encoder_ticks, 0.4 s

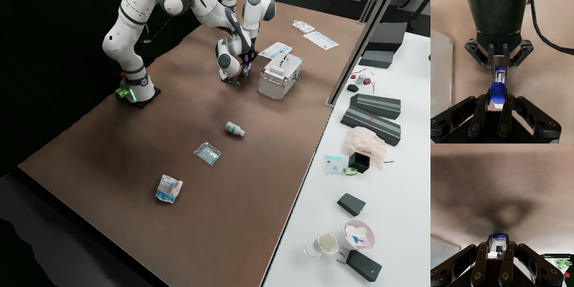R joints 23 39 20 -117 100 157 31, 418 -44 15, -1 73 -68, -100 -1 0, 34. L joints -29 39 -27 -101 24 136 21, 417 3 74, 2 -3 -100, -100 -3 -2, 31. Camera 860 -1137 868, -29 50 -81, 86 51 1
2310,2493,2281,721,3186,3831,2400,34,1719,2493,1746,900,2326,3597,2290,31

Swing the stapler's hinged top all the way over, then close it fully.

2312,2492,2283,723,3184,3829,2409,62,1701,2570,1759,949,2348,3616,2306,0
